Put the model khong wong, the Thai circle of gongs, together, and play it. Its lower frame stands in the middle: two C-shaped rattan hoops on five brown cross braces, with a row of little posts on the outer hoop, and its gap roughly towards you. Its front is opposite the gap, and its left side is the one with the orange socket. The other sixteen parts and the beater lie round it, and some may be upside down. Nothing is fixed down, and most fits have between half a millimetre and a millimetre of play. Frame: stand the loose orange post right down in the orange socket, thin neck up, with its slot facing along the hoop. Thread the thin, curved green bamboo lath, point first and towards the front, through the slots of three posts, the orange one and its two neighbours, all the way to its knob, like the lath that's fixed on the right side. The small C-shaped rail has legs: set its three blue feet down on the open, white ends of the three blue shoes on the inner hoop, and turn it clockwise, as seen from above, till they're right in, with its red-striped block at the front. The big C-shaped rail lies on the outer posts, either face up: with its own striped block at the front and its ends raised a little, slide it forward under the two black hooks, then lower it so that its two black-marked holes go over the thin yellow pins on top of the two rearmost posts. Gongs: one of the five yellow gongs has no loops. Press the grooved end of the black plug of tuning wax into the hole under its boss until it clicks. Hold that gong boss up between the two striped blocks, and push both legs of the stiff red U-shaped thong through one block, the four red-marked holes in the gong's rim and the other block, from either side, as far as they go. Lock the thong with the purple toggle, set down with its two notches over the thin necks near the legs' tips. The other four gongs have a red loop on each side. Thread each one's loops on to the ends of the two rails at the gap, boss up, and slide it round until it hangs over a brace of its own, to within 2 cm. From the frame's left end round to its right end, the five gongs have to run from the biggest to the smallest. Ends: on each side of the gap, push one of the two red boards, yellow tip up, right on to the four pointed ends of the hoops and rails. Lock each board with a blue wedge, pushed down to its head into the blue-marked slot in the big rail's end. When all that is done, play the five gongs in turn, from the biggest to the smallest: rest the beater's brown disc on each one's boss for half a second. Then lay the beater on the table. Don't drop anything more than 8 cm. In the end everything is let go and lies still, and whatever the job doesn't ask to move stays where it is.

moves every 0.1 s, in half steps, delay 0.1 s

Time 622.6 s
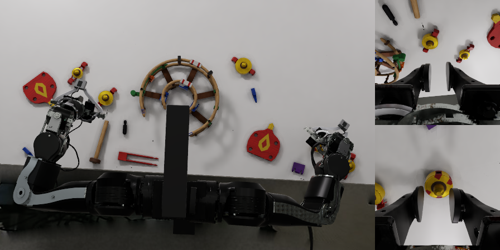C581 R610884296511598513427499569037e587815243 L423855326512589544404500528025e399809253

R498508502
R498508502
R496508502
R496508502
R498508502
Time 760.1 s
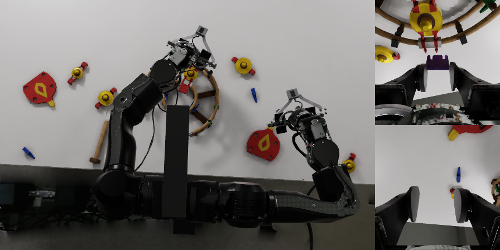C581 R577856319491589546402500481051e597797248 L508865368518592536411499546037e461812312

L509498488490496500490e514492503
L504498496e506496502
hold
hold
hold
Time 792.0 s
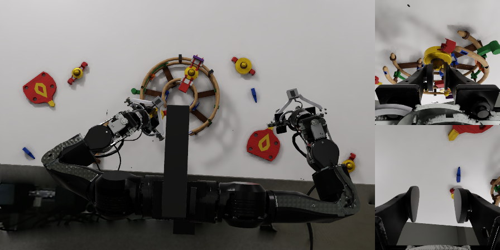C581 R577856319491589546402500481051e597797248 L476870319539586534434500575016e412821274

hold
L500500504498500500490
L498500510
L497500516
L499498516498500500490
L501498516
L501498516
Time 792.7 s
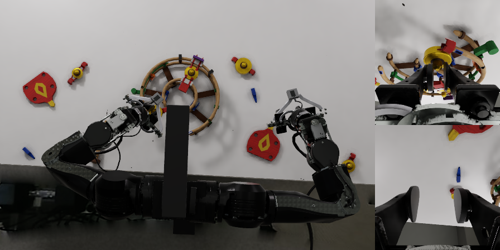C581 R577856319491589546402500481051e597797248 L475870322538587533434501575016e412820275

L501498514
L499498512
L499500512
L498500508
L500500508502500498490
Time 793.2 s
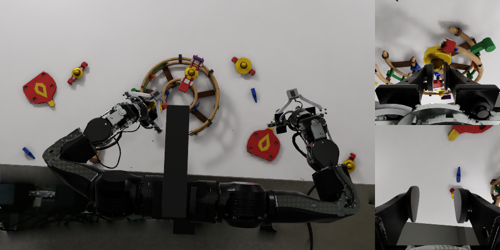C581 R577856319491589546402500481051e597797248 L475870325538586533434501575016e413820277

L500498510
L498500510
L500498510
L500498508
L500500508
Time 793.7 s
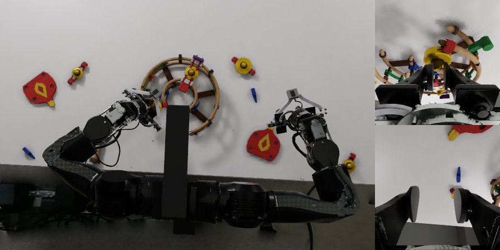C581 R577856319491589546402500481051e597797248 L475870326539586533434501575016e413820277

L500500506
L500500506
L500500506
L500500508
L500500508
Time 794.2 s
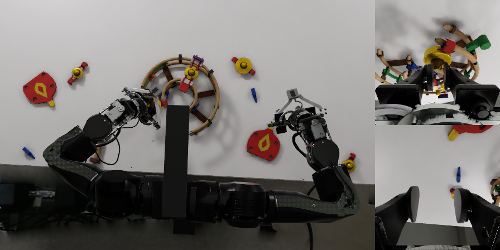C581 R577856319491589546402500481051e597797248 L474870328539586533434501575016e413820278

L500500506
L500500506
L500500506
L500500506
L500500506
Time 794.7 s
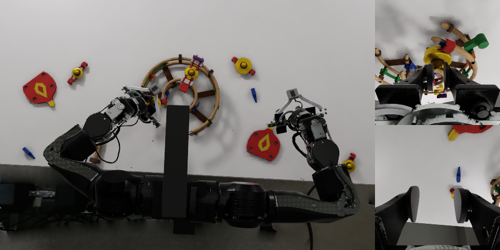C581 R577856319491589546402500481051e597797248 L474870329539586533434501575016e413820278

L502500506
L502500504
hold
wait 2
L500500508500508500490
L499502514500514500490
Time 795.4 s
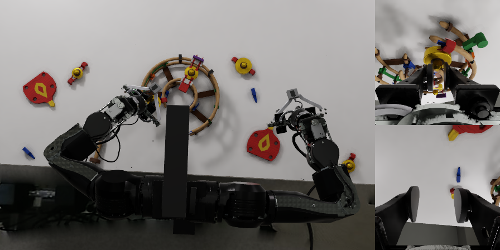C581 R577856319491589546402500481051e597797248 L474870330540586532436501577016e414820279

L497502514500508502490
L499500514500512502490
L500502510498520500490
L499500512500516500490
L499500512500514500490
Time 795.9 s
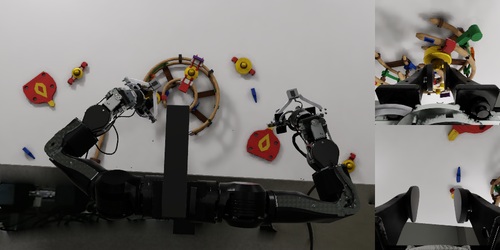C581 R577856319491589546402500481051e597797248 L473870334543586527446501584016e414819283

L502502510500516500490
L503500512500514500490
L500500510500512500490
L500500510500512500490
L500502508500512500490
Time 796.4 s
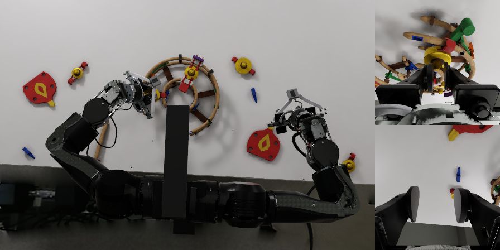C581 R577856319491589546402500481051e597797248 L473870336546586522456501590016e415817286

L502502508500510500490
L502500508500510500490
L502500506500508500490e499484518
L502500506500508500490e497482518
L500500504500506502490
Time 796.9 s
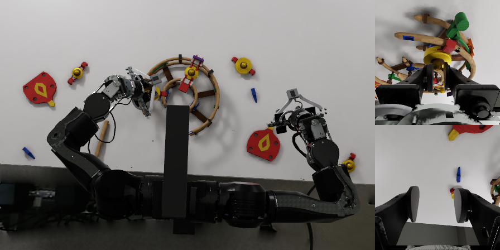C581 R577856319491589546402500481051e597797248 L474870338548586518464501593016e416816289

L500500504500506502490
L502502502500506500490
L502502504500506500490
L502502504500508500490e499484514
L502500504500508500490e499482516
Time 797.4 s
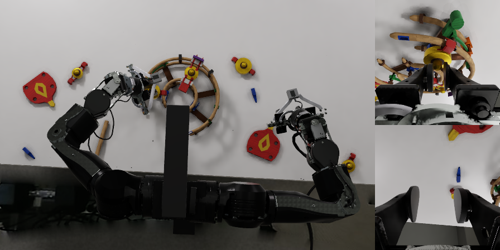C581 R577856319491589546402500481051e597797248 L474870339549586516468501595016e417814291

L500500504500508500490
L500502504500506500490
L500502504500506500490
L502502502500506502490
hold
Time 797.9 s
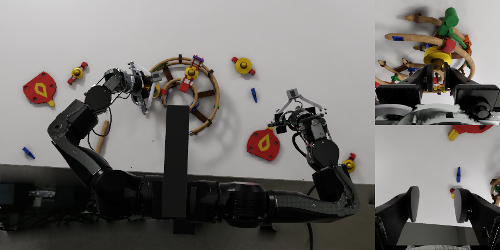C581 R577856319491589546402500481051e597797248 L474870340549586513473500596016e417812293

hold
hold
hold
hold
hold
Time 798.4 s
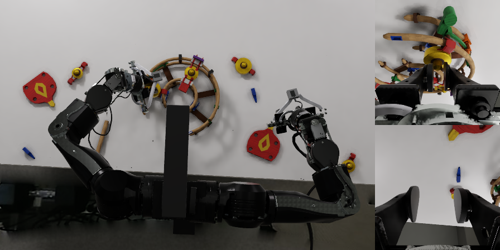C581 R577856319491589546402500481051e597797248 L474870340549586513474500596016e417812294

L498500498500502500516
L498500498500500500516
L498502500500500500513
hold
hold
hold
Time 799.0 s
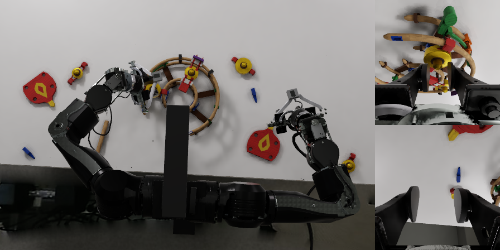C581 R577856319491589546402500481051e597797248 L474870340549586513474500597030e417812294

hold
L498488500
L496476498
L496468500
L492466504
L492464504
L496476504
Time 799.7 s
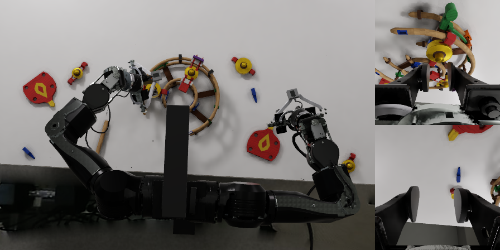C581 R577856319491589546402500481051e597797248 L474865339549586511475501597030e416810294

L496476504
L494472502500498500500
L494464504
L492462506
L492462506
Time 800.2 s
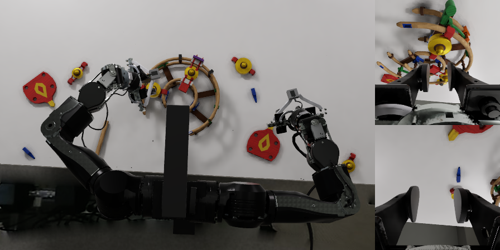C581 R577856319491589546402500481051e597797248 L473859339549586511475502597030e414807294

L494474506
L496486506
L498494502
L500494502
L500494502
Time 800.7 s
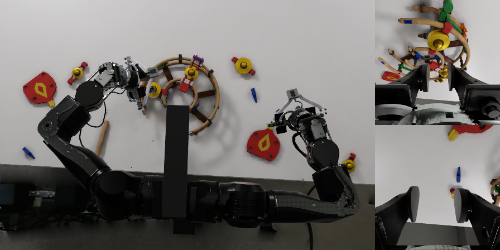C581 R577856319491589546402500481051e597797248 L472856339549586512475501597030e413805294

L500496502
hold
hold
L496500500500494500500e498502494
L490504496498486496500e491510482
L478512491496474492500e483518465
